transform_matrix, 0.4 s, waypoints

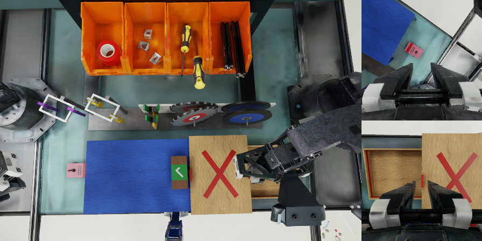R -199 -204 160, -34 0 -94, -1 100 0, 23. L -212 328 238, -22 -14 -97, -56 83 0, 32. Camera -147 -6 682, 16 -2 -99, -2 -100 2
right matrix: -0.940 -0.009 -0.341 -0.199 -0.010 1.000 0.002 -0.204 0.341 0.005 -0.940 0.160; gripper: 0.023
left matrix: -0.801 -0.558 -0.217 -0.212 -0.539 0.830 -0.144 0.328 0.260 0.001 -0.966 0.238; gripper: 0.032

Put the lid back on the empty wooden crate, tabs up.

right matrix: -0.940 -0.007 -0.341 -0.200 -0.008 1.000 0.002 -0.204 0.341 0.005 -0.940 0.113; gripper: 0.024
left matrix: -0.801 -0.559 -0.217 -0.212 -0.540 0.829 -0.145 0.328 0.261 0.001 -0.965 0.238; gripper: 0.034
